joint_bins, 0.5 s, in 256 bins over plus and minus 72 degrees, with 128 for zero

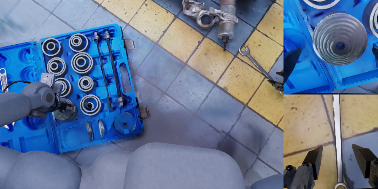R joints -30 36 -40 46 38 3 -40, 455 -449 49, 33 37 -87, 74 -67 0, 49. L joints -4 -11 95 -108 -111 25 -30, 214 388 121, -1 1 -100, 1 -100 -1, 101. Camera 98 57 1442, 16 2 -99, 12 -99 0

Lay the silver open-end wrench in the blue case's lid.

131 143 127 109 126 133 127 126 117 145 122 113 125 145 119 255
